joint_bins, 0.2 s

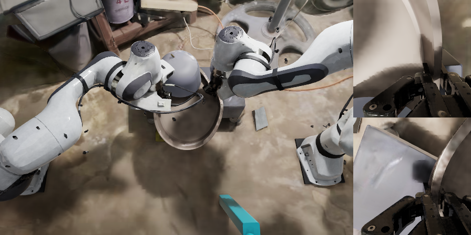R joints 51 -2 15 -132 2 130 36, 204 -189 204, -3 0 -100, -44 90 2, 13. L joints 41 -49 -99 -105 -53 106 -40, 162 58 202, -4 -1 -100, 8 100 -1, 18. Camera -284 -29 1123, 39 1 -92, -3 -100 -2

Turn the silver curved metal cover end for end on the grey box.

130 124 133 124 131 129 163 1 135 132 125 129 132 131 160 1
